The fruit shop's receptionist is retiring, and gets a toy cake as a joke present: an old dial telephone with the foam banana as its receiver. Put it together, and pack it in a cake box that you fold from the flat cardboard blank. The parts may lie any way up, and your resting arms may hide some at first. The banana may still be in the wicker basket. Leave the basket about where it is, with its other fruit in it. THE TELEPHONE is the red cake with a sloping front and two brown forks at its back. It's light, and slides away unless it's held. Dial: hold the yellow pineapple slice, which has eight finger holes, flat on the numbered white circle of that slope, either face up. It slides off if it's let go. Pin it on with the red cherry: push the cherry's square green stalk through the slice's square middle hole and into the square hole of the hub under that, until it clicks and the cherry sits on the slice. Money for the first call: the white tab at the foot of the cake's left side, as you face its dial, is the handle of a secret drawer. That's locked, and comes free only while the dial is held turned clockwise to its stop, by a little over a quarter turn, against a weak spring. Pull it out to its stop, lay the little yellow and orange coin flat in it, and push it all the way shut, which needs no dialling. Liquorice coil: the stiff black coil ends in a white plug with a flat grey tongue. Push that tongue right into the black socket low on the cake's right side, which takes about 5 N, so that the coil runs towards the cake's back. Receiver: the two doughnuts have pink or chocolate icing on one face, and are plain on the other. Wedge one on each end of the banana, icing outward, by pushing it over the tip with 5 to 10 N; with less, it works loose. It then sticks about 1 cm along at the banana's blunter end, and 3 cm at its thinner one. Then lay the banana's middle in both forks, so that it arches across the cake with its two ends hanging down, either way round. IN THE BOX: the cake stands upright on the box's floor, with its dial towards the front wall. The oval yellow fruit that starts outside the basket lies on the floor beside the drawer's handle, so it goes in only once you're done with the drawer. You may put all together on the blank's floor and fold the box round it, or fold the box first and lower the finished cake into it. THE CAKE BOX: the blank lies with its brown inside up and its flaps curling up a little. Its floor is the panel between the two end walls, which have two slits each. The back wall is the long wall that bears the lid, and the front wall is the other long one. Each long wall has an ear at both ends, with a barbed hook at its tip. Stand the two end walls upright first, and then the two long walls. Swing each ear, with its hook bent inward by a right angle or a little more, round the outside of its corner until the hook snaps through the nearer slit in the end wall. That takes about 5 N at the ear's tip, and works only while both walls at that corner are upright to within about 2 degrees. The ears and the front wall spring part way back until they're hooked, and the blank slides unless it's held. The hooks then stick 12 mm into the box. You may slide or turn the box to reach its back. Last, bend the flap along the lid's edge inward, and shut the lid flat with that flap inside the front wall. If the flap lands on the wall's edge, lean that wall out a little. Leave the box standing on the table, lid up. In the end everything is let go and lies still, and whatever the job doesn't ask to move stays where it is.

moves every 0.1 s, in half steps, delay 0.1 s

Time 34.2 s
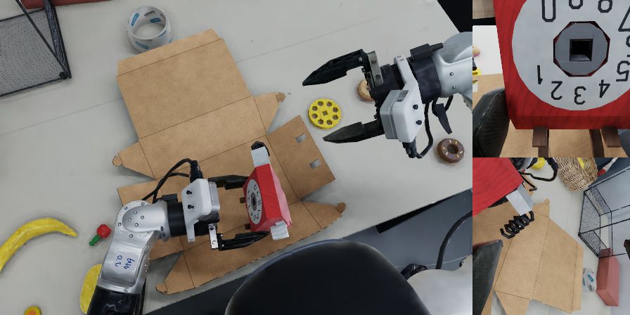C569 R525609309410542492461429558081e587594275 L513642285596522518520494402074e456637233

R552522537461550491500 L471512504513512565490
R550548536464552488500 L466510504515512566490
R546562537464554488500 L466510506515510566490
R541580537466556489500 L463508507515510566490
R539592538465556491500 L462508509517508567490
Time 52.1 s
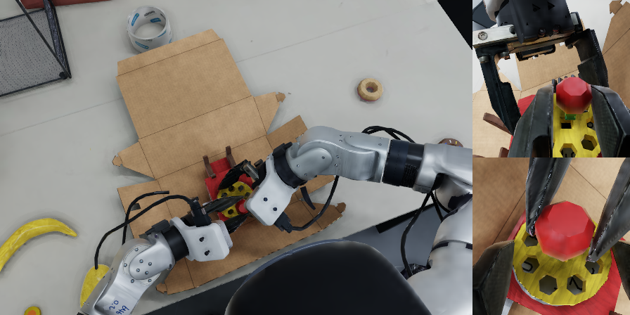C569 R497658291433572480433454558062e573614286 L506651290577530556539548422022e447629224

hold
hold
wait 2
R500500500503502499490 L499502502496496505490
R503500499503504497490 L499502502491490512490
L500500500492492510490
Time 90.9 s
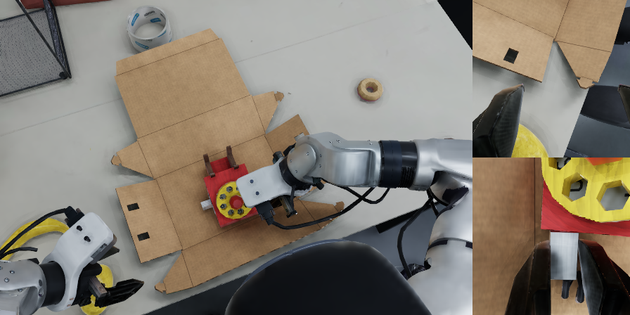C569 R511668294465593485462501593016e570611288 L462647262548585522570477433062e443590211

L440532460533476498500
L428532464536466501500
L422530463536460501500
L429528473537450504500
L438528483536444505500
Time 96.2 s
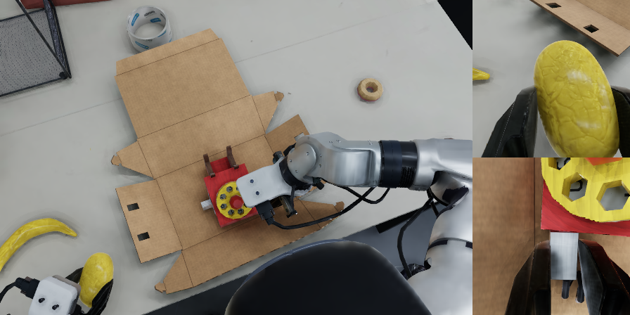C569 R511668294465593485462501593016e570611288 L451656265525562574594504465040e444591208

L592454585527486487490
L581476589527476485490
L570514574516468487490
L559536557504462491490
L557550541486458497490
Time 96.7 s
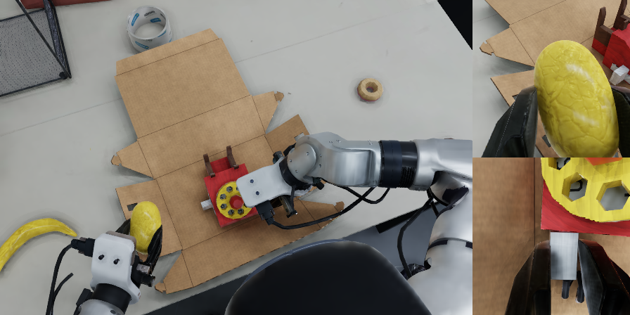C569 R511668294465593485462501593016e570611288 L469651284516547587598500482040e441598215

L559554531474456501490
L550544519463454503490
L540536513455454504490e529570591
L520518503469470503490e523542552
L508504501487486501490
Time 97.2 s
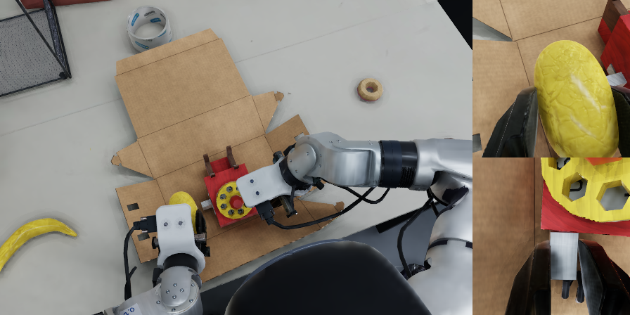C569 R511668294465593485462501593016e570611288 L481662289489566574599501514040e442615234

L496494500
L507494503
L510494502
L510494502
L508496501
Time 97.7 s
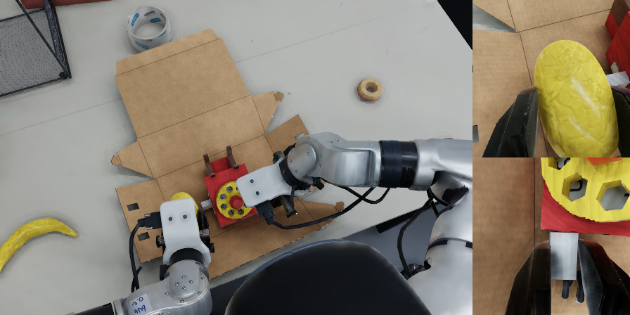C569 R511668294465593485462501593016e570611288 L480662289484568571598503519040e444617236

L506496500
L504498500
hold
hold
hold
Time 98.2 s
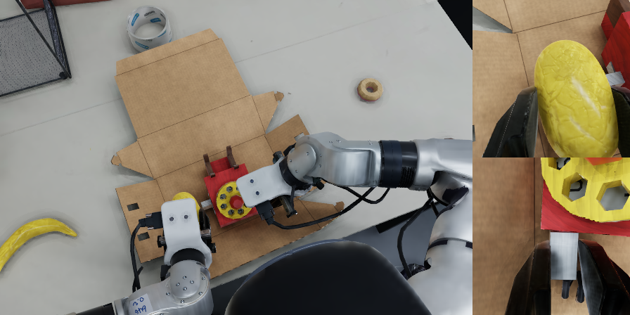C569 R511668294465593485462501593016e570611288 L481662289485568572598502518040e444617236

L500508500
L497514501499498497490
L495518502
L493520502
L496520500
L496520500
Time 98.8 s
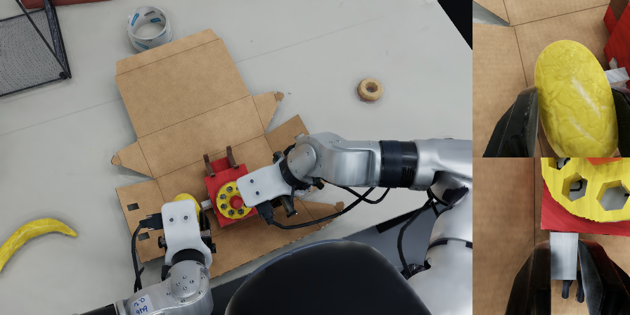C569 R511668294465593485462501593016e570611288 L481665289486569571598501519040e444618236

L496518500
L496512500
L496506500
L498504499
L498504499
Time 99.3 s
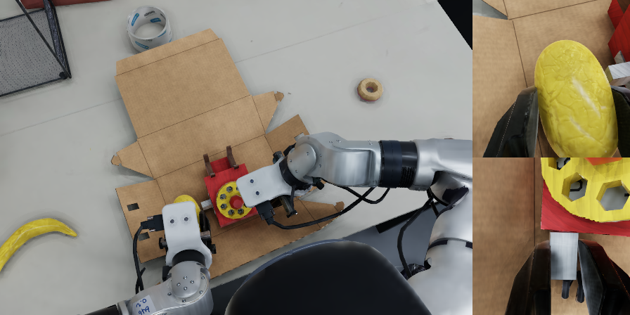C569 R511668294465593485462501593016e570611288 L481667289486569571598501519039e445620235

L496504500
L496504500
L498502499
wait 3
R502494501500500500527 L500500500501500498514
R504488500499500502527 L500500500501500498514
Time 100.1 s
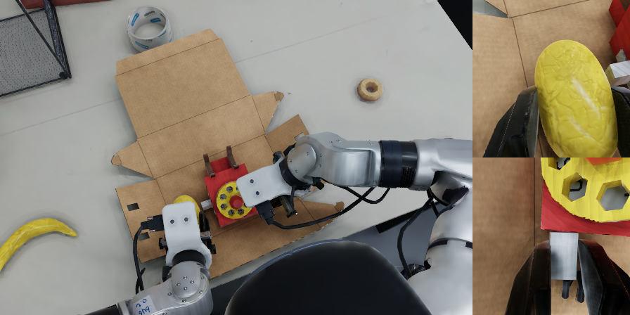C569 R511668294465593485462501593018e570611288 L480667289485569571598501519040e444620235

R514464503499500502520 L499486491500500500511
R520444503 L503470482
R516428508506518496500 L508458473
R509424510514538492500 L511456472
R513422528515556495500 L503462482494518510500
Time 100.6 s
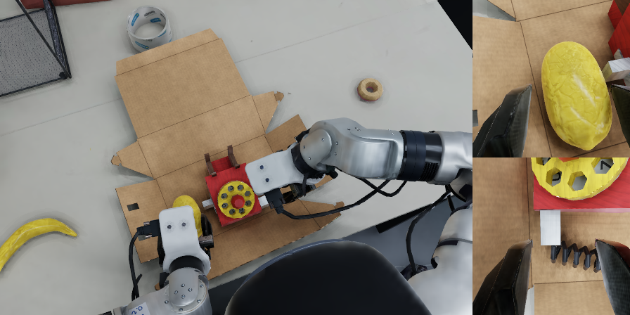C569 R514658297465593492469496595040e574606287 L480663286485569571598501520052e443616233

R524424548511564500500 L492470493491536524500
R532448566508566514500 L466476500483548532500
R539468577506566524500 L453484499474550533500
R549496585507562533500 L426488493467542530500
R549506590510558540500 L412490490463534529500
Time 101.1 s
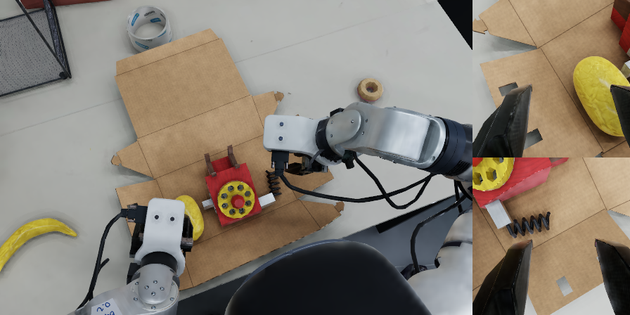C569 R521647309462591517516489598040e577604284 L472654286490571570597522491052e440601228

R558516595515556544500 L391492482460522525500
R561518597519554546500 L385494481461516524500
R573516599523552545500 L375494480463510524500
R585516601527552542500 L371494478465506523500
R598514596529552537500 L367496477466502521500
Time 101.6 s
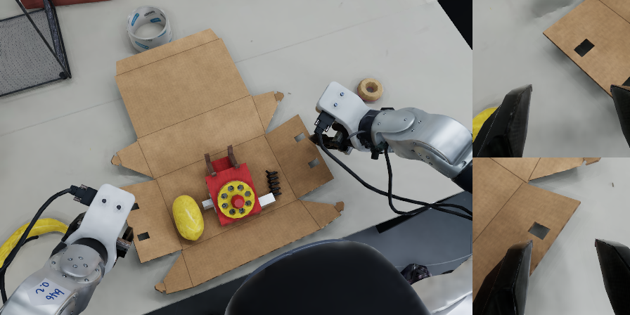C569 R537655327449575541559495581040e588611272 L449652282488586549588532466052e441592220

R608514587526550533500 L365496478467502519500
R618508573524550526500 L365502478468502518500
R622504562522550521500 L366506476466502515500
R604502547516550515500 L374510482468504511500
R584502537513550511500 L383516481467504509500e497534548
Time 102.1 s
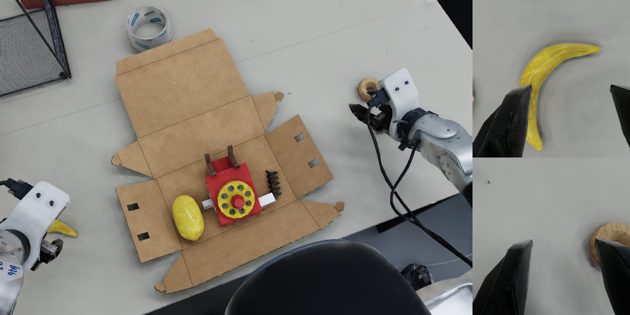C569 R560659343457555571586500552040e590619265 L423653276480594526583531453052e441593224

R550502521506532507500 L404520482466504506500e499538558
R525502507503516503500 L423516489466502504500
R513500501 L451496500483500504500
R505500498 L467492492492496503500
R503502497 L482488491501494503500
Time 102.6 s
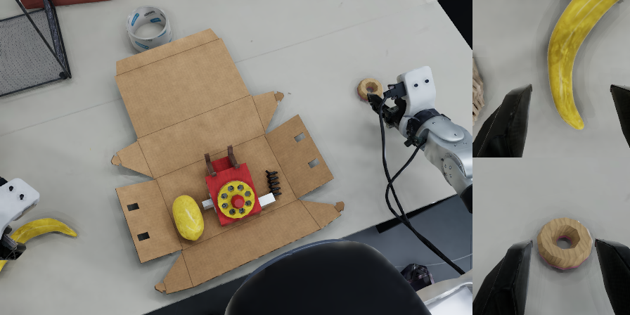C569 R568659347468550580593501536040e589622264 L408659274479598505578520441052e441599236

R503502497 L490490498
L493492502
L495492502
L495494502
L497496501
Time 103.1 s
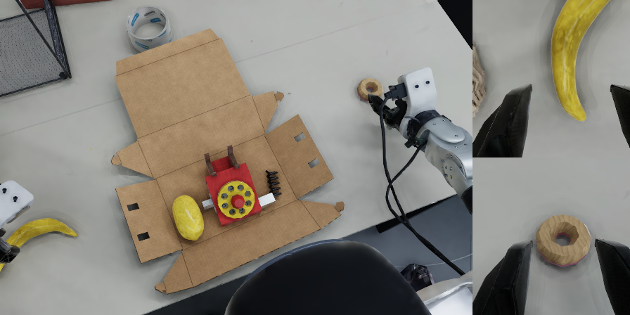C569 R569660347468551580593502536040e589622264 L407658273478597504579521442052e441599235

hold
hold
hold
hold
R500498500500500500529 L496520505500502500479
R500500500500500500529 L493542508500504500479
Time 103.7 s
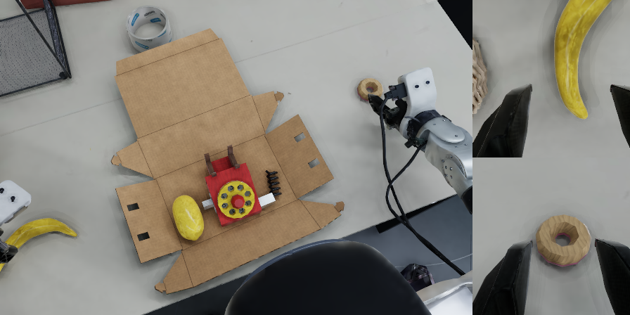C569 R569660347469551580593501536047e589622264 L406658273477597505579522443047e441600236

R499514513500500500516 L490554505500502500488
R498526523 L490548503
R500528522 L493532502
R501532513 L495524502
R498528512 L496522500
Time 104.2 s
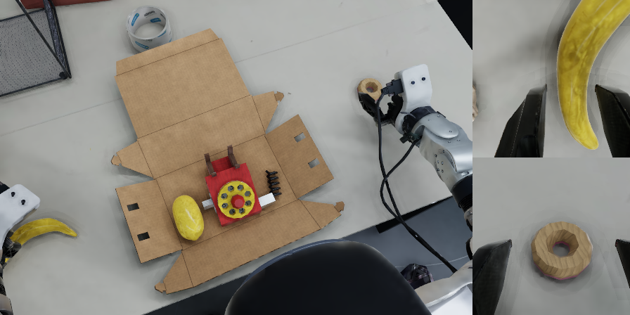C569 R568662350468550581594503535069e586624267 L405666275477597505578522442031e443605239

R495526513 L496524499
R497518507 L497516497
R496518505 L497510497
R493516506 L500506496
R490518509 L501506496
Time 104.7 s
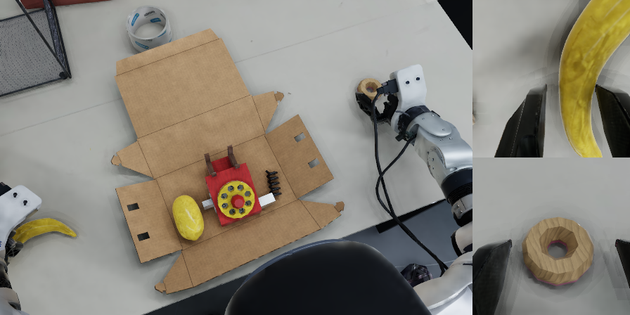C569 R568666353469550581594502534069e583626270 L404669275476597505579522442031e443607241

R493518508 L502506494
R493516506 L502506494
R495510502 L501504496
R494508500
R492506499
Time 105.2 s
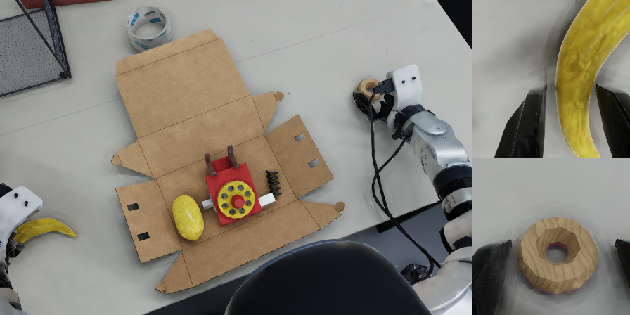C569 R568668354469550581594502534069e581627272 L404670275477597505579522442031e444607241

R492504499
R491504501
R494504500
R496502499
hold
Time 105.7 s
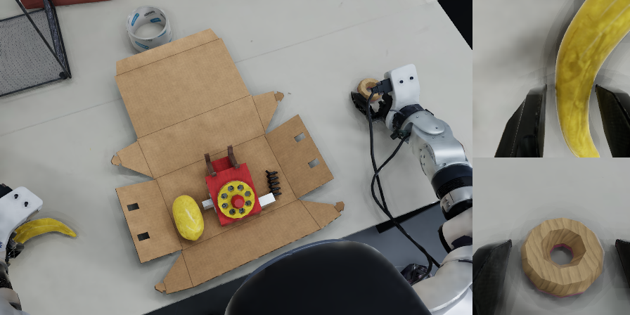C569 R567668354469550581594502535069e580627272 L404670275477597505579522442031e444608241

hold
hold
hold
R503502499500500500460 L502502501500500500469
R503502499500500500460 L502502501500500500469
